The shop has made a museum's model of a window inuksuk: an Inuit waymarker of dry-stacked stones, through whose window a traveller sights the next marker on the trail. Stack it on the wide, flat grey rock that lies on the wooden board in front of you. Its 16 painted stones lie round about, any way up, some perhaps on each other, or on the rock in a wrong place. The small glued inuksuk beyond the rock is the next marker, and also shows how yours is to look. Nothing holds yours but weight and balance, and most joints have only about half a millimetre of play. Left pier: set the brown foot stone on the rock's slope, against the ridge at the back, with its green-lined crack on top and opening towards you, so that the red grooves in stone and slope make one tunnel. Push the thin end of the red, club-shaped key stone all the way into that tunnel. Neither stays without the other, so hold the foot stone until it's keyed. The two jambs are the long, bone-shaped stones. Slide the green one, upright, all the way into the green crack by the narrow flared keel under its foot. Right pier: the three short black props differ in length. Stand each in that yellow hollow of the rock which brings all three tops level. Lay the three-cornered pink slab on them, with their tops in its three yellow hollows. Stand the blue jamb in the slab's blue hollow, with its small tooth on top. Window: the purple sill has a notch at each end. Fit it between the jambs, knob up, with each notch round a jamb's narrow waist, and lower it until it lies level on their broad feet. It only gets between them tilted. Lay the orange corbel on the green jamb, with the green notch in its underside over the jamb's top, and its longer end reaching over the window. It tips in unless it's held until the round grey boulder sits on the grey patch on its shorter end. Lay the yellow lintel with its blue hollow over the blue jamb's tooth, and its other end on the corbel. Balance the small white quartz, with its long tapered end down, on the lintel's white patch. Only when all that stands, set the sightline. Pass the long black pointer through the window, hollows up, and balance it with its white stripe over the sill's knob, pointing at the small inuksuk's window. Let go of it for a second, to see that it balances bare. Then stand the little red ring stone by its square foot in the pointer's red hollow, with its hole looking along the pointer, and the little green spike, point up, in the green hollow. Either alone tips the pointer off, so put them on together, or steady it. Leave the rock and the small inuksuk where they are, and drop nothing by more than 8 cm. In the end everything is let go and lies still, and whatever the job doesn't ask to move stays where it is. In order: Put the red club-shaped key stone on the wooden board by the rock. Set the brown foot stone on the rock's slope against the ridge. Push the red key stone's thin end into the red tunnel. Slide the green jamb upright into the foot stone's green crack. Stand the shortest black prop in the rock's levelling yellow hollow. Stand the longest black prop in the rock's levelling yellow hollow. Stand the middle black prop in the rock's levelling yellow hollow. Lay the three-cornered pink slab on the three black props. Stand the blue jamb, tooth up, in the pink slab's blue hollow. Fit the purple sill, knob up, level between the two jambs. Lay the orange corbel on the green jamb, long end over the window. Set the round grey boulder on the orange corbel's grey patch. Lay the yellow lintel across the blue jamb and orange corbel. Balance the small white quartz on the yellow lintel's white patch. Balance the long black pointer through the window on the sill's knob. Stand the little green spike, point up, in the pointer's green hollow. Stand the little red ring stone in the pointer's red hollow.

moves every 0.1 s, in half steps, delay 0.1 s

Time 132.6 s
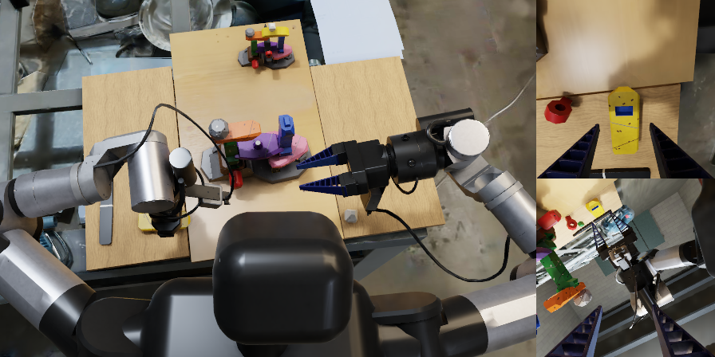C571 R515712325404520482505449414056e618700279 L452755318500600501504501400057e394692299

Re499514496
R502496502
hold
hold
hold
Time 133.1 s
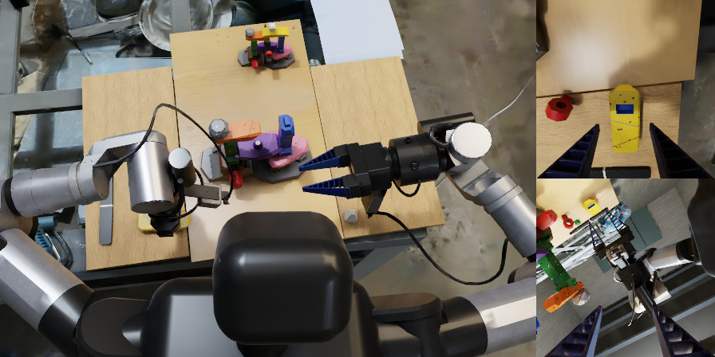C571 R515712324403518482506449414056e618702278 L451755318500600501504501400057e393690299

L500520500
L502542500
L501550494
L501546494e500504498
L501534496e500494500
L498520500
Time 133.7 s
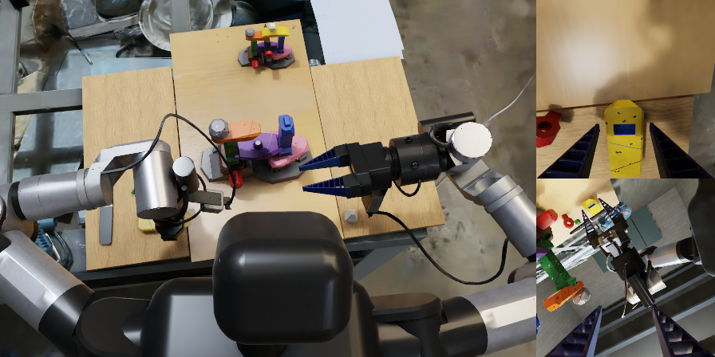C571 R516711325403518482506449414056e618702278 L452764318500600501504501400057e393692298

L500508502500498500492
L500502500498498500492
L500502498498498500484
L500502500500500500484
L502502500500500500484
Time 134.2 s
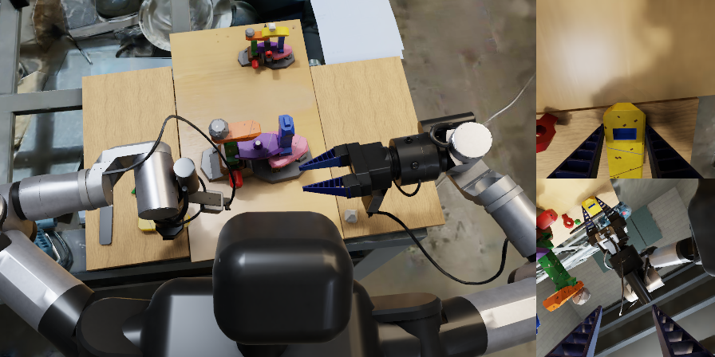C571 R516711325403518482506449414056e618702278 L451766318500600501504501400040e393692298

L502502498500500500484
L500502498500500500492
L500502498500500500492
L500502498498500500492
hold
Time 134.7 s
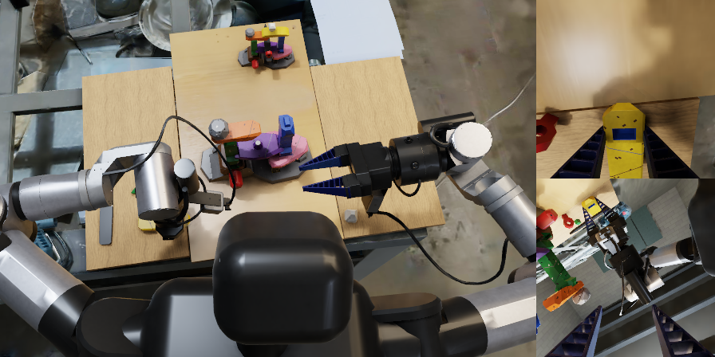C571 R516711325403518482506449414056e618702278 L451766318500600501504501400040e393692298

hold
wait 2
R482504498 L502488500
R467506493 L502476500
R463508489 L515452508501498494490
R467506491 L525436509500496488490
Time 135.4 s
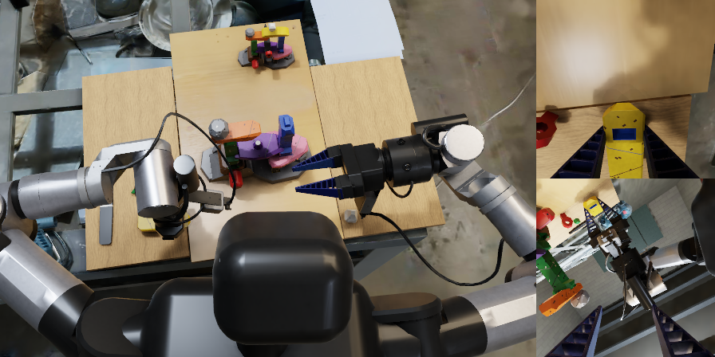C571 R511712324403518483506449414056e617703279 L452762317501600499504499400040e394690299

R480504495 L546416516495492477490
R494502497 L564404517492490469490e506460503
L578400523491488464490e509466507
L582402523489488464490
L588406522487488460490
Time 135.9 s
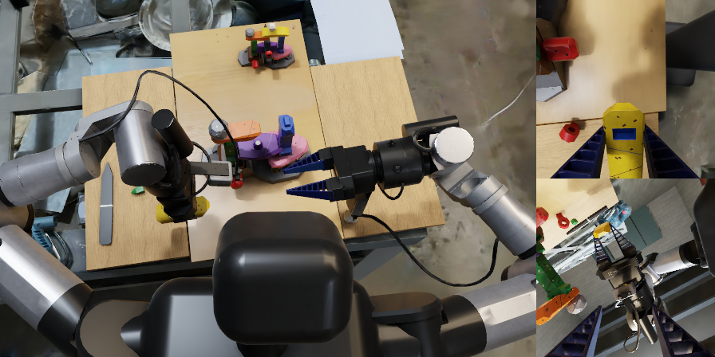C571 R508713323403517482506449414056e616704280 L470738319529595489511485402040e395684300

L590410520486490458490
L594414519482490457490
L598416520480488457490
L596426519479488459490
L593434517479490459490
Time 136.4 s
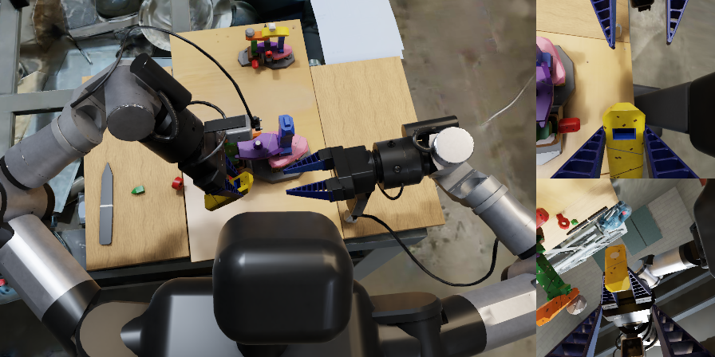C571 R508713323403518482506449414056e616704280 L492718323561576479511466407040e401686305

L573454514482492467490e528542520
L555468512485494474490e524540515
L543478508489496480490
L531486506492498485490
L518492502495498491490
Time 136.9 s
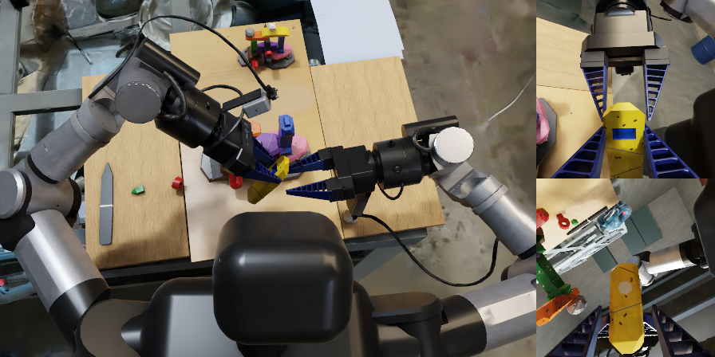C571 R508713323403518482506449414056e616704280 L509708326580554474504451413040e407693310

L506496501
hold
hold
hold
R482504498498502498500
R464508495
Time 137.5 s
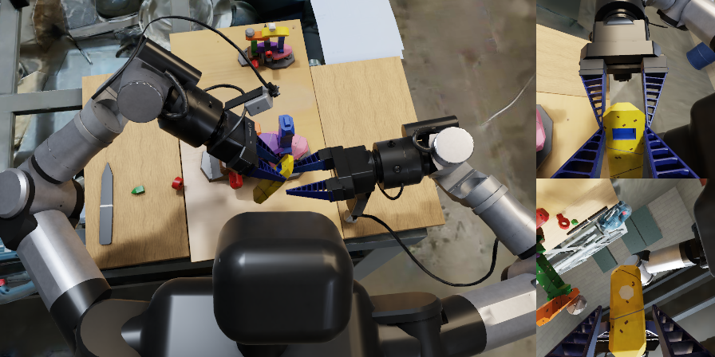C571 R508713324403518483506448415056e616704281 L510708326581553474505450413040e407694310

R459508488
R461506489
R471504492
R480502495
R492500497500500500492
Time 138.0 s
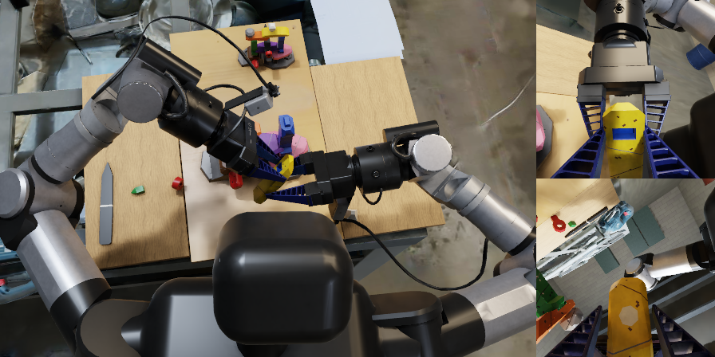C571 R499715322403519483505448415056e614706283 L510708326581553474505450414040e407694310

R498498498500500500492
R500500500500500500484
R500500500500500500484
R500500500500500500484
R500500502500500500484
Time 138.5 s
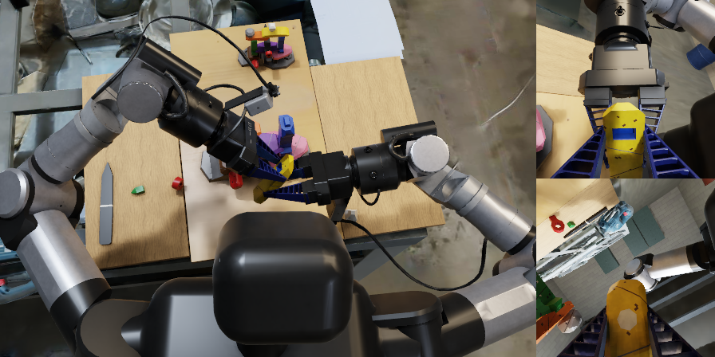C571 R498715321403519483505448415040e614706284 L510708326581553474505450413040e407694310

R500500502500500500492
R500500500500500500492
R500500500500500500492
hold
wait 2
L500500500500500500515
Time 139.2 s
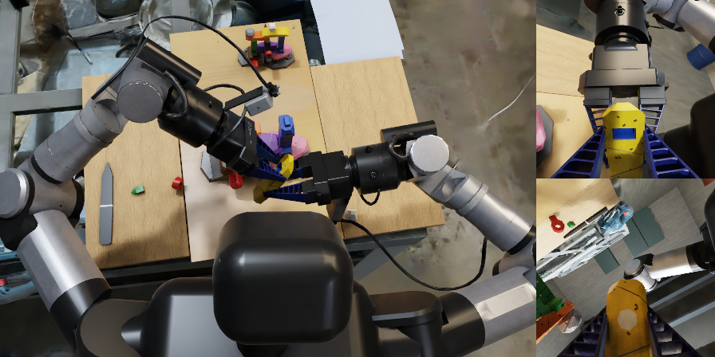C571 R498715321403519483505448415040e614706284 L510708326581553474505450413040e407694310

L500500500500500500515
L498502502500500502510
hold
hold
hold
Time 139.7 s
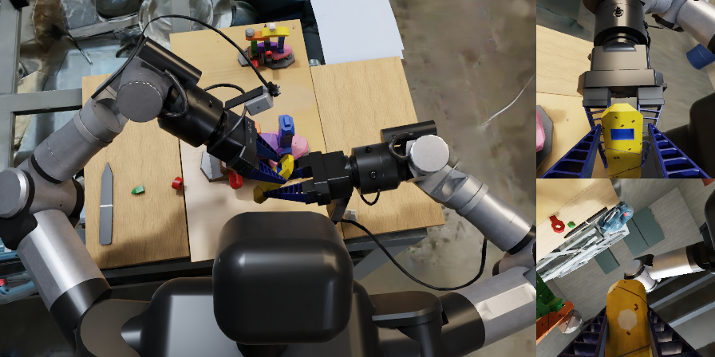C571 R498715322403519483505448415040e614706284 L510708326580553474505450414053e407693309

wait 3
L483488506
L464476511
R499494506514496502490 L454472512487484504500
R499490510528494502490 L455478506470470510500
R500482518550490503490 L458492498458460514500
R499478522566486503490 L460502495447452517500
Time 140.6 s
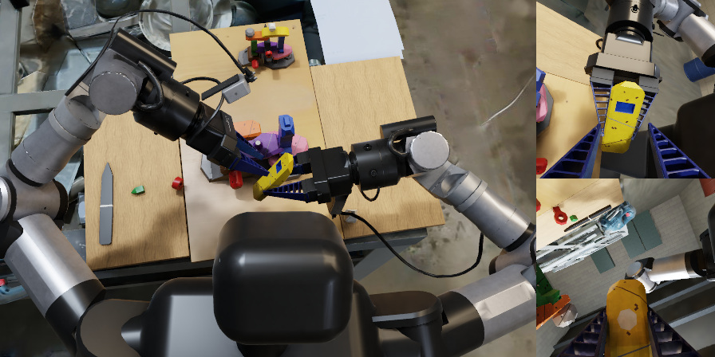C571 R498714323404521482509462408040e612707286 L501703327581554477521437425053e401690306

R498474528574482502490 L461514491445448517500
R498474528578480503490 L463518489445448515500
R498474530578478505490 L463522487446450513500
R498478528576476502490 L463526489446448513500e459490446
R498480530576476502490 L463532489444448510500e460490440
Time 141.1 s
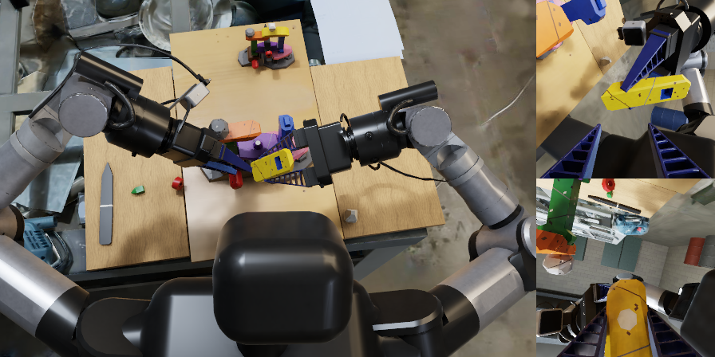C571 R498709329407531482528531409040e606708295 L491706325582556489554417485053e389684293

R500480530578474505490 L465534487445448507500
R500484528576472504490 L463542489445446507500
R498484528574470502490 L463548487445446505500
R496486528574468502490 L463552487443446502500
R498488530574468502490e457492536 L462556485443448502500
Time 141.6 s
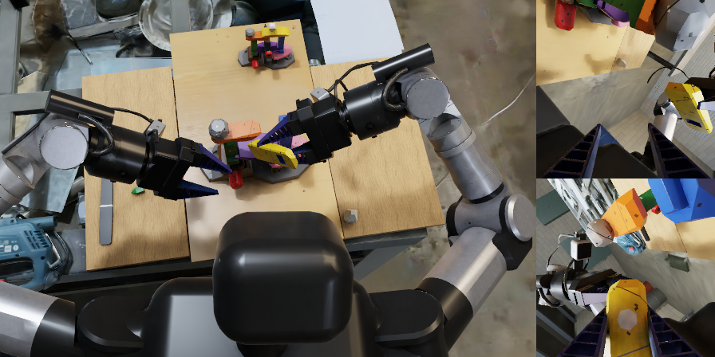C571 R497705336411542483545584470040e596706306 L481716323582557502545434560053e380677275

R498492530574466502490e457492532 L467552487453456502500
R498490528572464504490 L475546491462462499500
R498494528570462504490 L483534492472474498500
R498496528570462502490 L487526492480482499500
R498498526570460502490 L494512497490490501500
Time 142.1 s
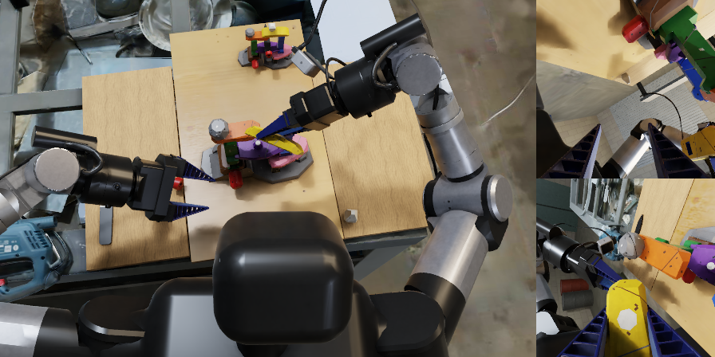C571 R497705343416551485540580545040e586702314 L475726322581558508521458588053e379671266

R498500526568458501490 L496506497
R498504528566458501490
R498506526566456501490e491472509
R498510526564454501490e495472507
R500512528565454499490
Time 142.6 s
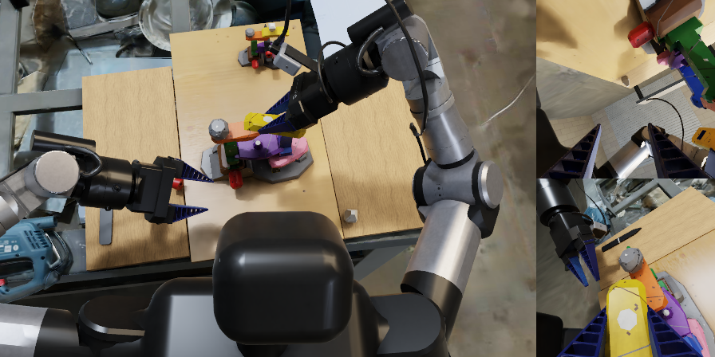C571 R497707350421559486507532595040e581697317 L475727321580559508520460589053e379670265

R499518522553462499490
R498520516538470499490
R501528510522482499490
R501532504510492499490e517502492
R500522502e517498492
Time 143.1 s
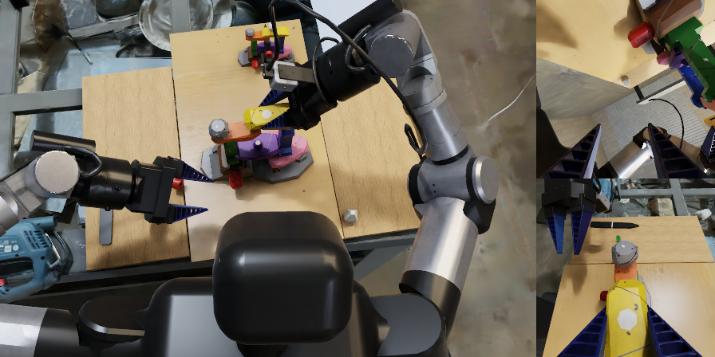C571 R497713354424564487483500599040e580696318 L474727321580559508520460589053e379670265

R504510501
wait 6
R500504500
R500508500
R500512500
R500512500
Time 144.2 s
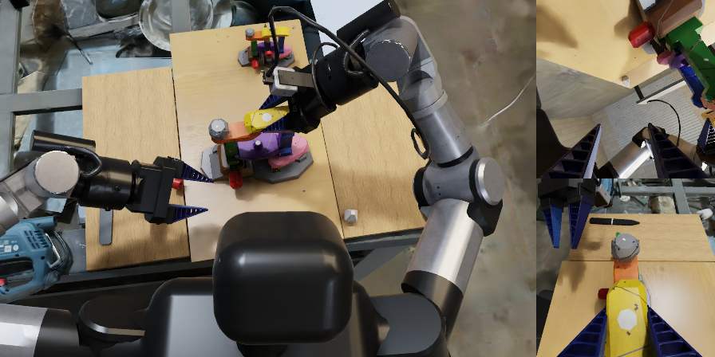C571 R497715354424564487483500599040e582696317 L474727321580559508520460589053e379670265

R500510500
R500508500e508492497
R500508502e510492497
R500508502
R498506500
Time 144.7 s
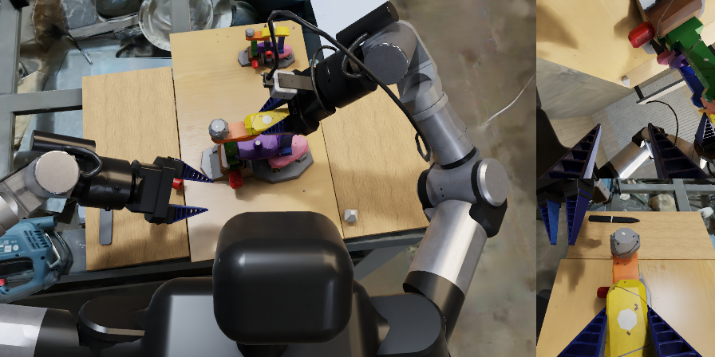C571 R497717354424564487483500599040e583696317 L474727321580559508520460589053e379670265

R500506500
R500508500
R500508500
R500504500
hold
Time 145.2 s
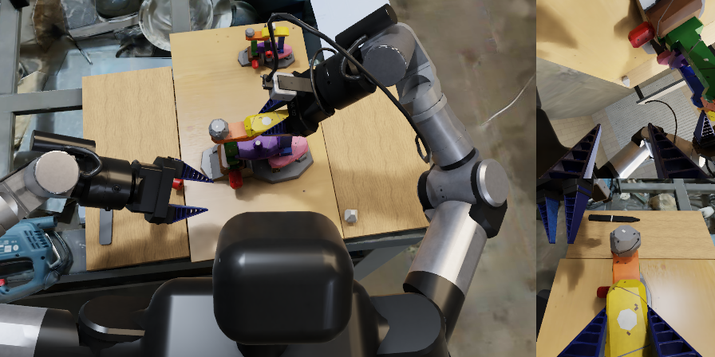C571 R497718354424564487483500599040e583697316 L474727321580559508520460589053e379670265

hold
hold
R500502500500502500514
R500502500500502500512
R502502500500500500508
hold
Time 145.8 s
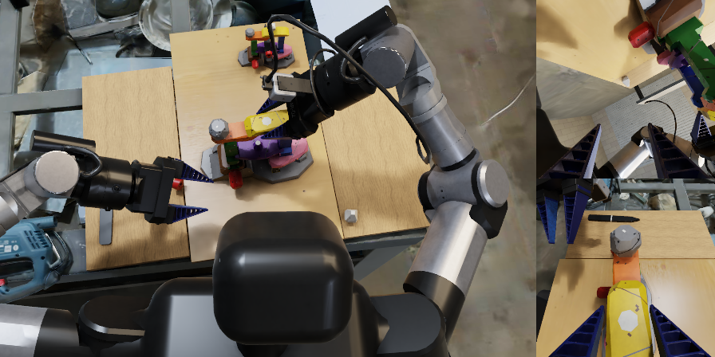C571 R497718353424564487483500599051e584697316 L474727321580559508520460589053e379670265

hold
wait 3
R516486504
R533472507
R539462509
R537464509
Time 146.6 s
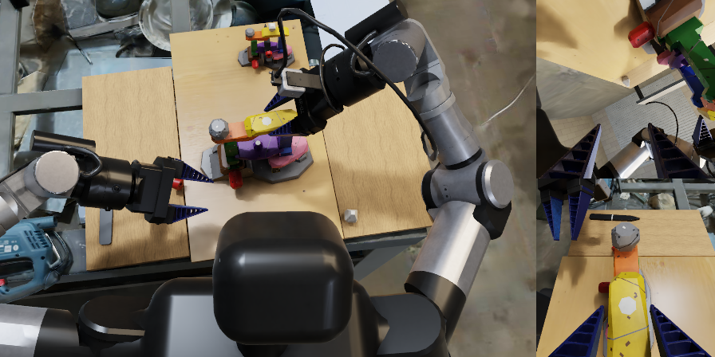C571 R501715354424564487483500599051e585695316 L474727321580559508520460589053e379670265

R545466492499502490493
R554466477499504480493
R567482451501506462500e539432477
R582502431503510450500e549426466
R587532425503508446500
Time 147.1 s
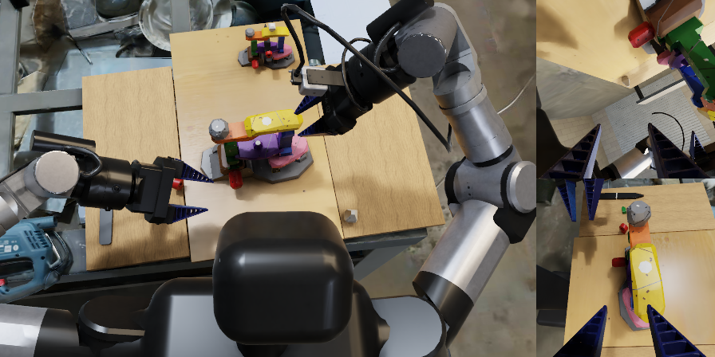C571 R517709348438578490489504599045e592684312 L474727321580559508520460589053e379670265

R581556428503508448500
R573578435505508452500
R567588441504506458500e537476463
R560598444503506462500e533480466
R557602449503508464500
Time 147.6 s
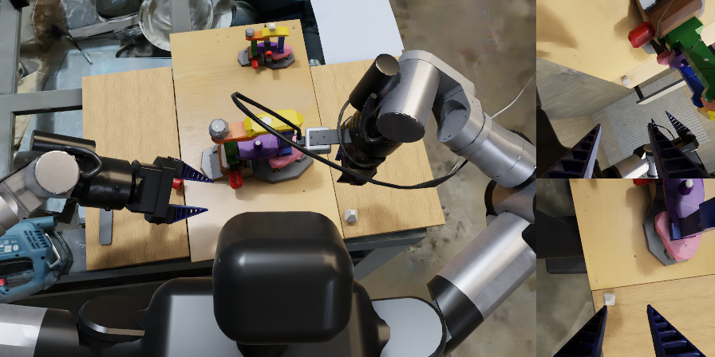C571 R538728330479598498501503600045e602677304 L474727321580559508520460589053e379670265

R549600454502506470500
R542596457502504474500
R528576470500502482500
R517562476499500490500e502504498
R510546487e503496496
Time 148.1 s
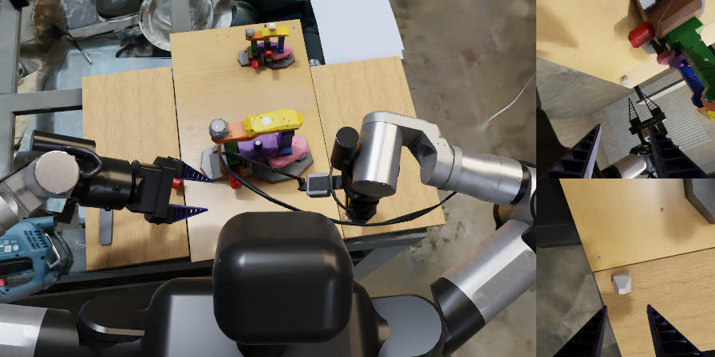C571 R547749322498600500505500600045e604680302 L474727321580559508520460589053e379670265

R507534493
R502516498
R501506496
hold
hold
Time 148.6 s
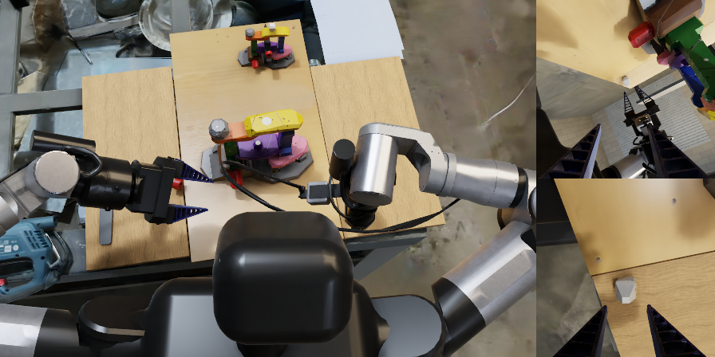C571 R548754321500600500505500600045e605680301 L474727321580559508520460589053e379670265

R500522498
R500544498
R501550494
R501546496
R501532496
R501520496
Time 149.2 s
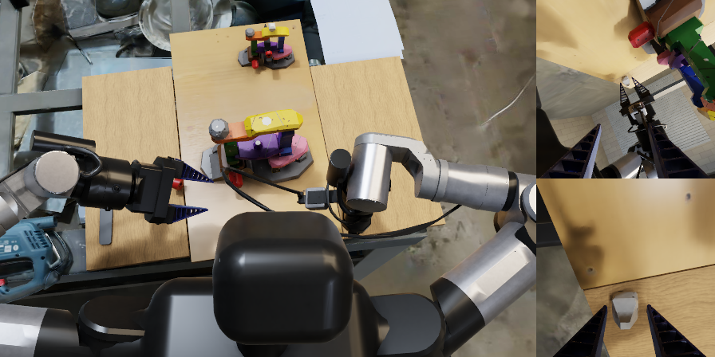C571 R549765321500600500505500600045e605685302 L474727321580559508520460589053e379670265

R500508500500500498492
R500504498500500498492
R500500500500500500484
R500500500500500500484
R500500500500500500484
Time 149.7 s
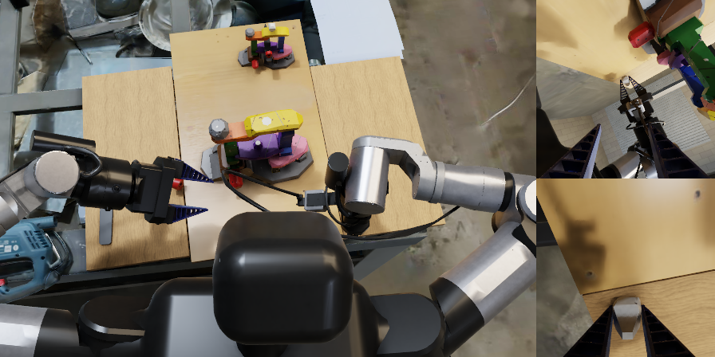C571 R548766321500600501505499600029e605686302 L474727321580559508520460589053e379670265

R500500500500500500484
R500500500500500500492
R500500500500500500492
R500500500500500500492
hold
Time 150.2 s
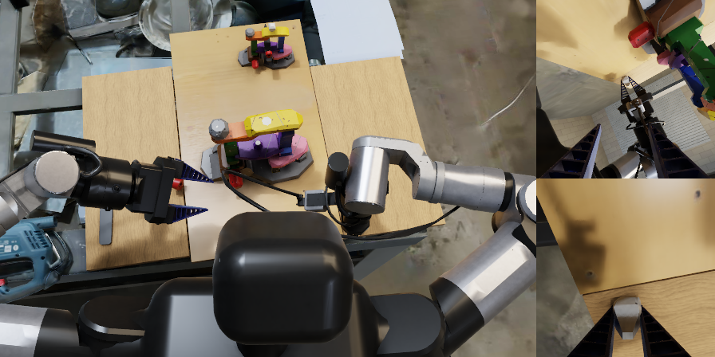C571 R548766321500600500505500600027e604685302 L474727321580559508520460589053e379670265

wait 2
R500488500 L504486499496502487500
R500474500 L508474499489504474500
R477452503501514506490 L509458505482496457492
R455440504502526514490 L513442506478488442492
R424428510503542525490 L513454506481480449492
R402420511502558533490 L513464506485476460500
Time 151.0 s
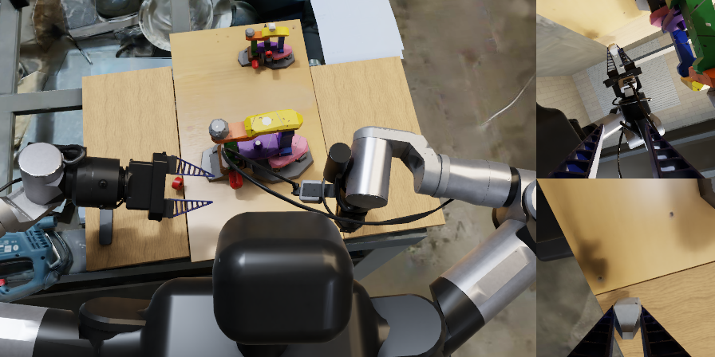C571 R542756320493600500520501598027e603682303 L478716321596529506504466594046e377676265

R391416511497560536490 L521470507490478470500e488586456
R392418509493560537490 L524484505494486483500e495564475
R390418509489560539490 L516490500499494494500
R390416507486556541490 L506496501
R392416507482554540490 Le501526494
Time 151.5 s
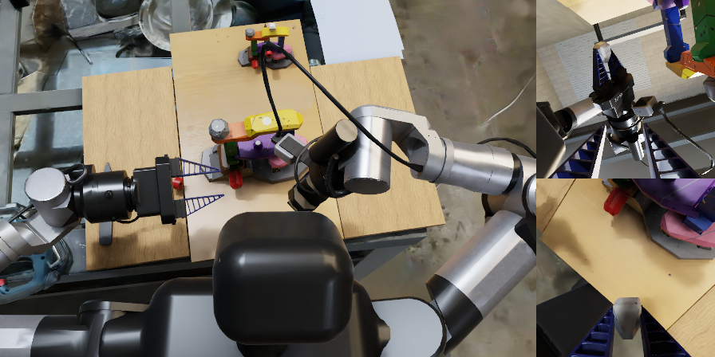C571 R510732322459591507570527566027e598677307 L482711323598513517487473595043e375691258

R394418506478554539490e473506522 Le501534494
R412432506481544532490e475510521 L500496500
R429446502484532528490
R451462503487522520490
R465474501492514513490 Le503534494
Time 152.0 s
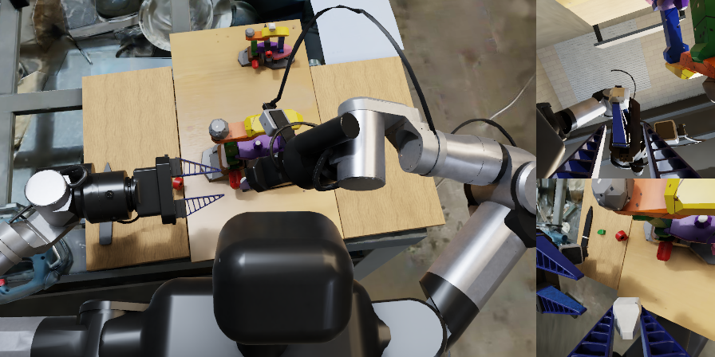C571 R489717323439578512577556530027e594677310 L482712323598513517487473595043e375695257

R482486502497506506490 Le503534494
R496494499 L500494502
hold
hold
hold
